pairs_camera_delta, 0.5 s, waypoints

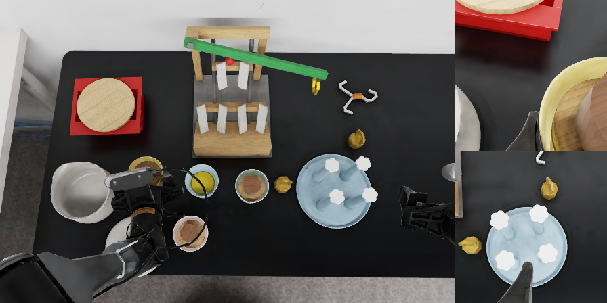R 314 71 534, 5 -29 96, 99 11 -2, 83. L -173 54 765, -15 -52 84, 98 -22 4, 72. Camera 859, 0 -28 -96

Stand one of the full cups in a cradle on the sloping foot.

R: position x=+0 y=+0 z=+0 rotation rx=+0.1 ry=+0.1 rz=+0.0 | L: position x=+25 y=-59 z=-23 rotation rx=-6.0 ry=+13.8 rz=+10.6 grip=-12
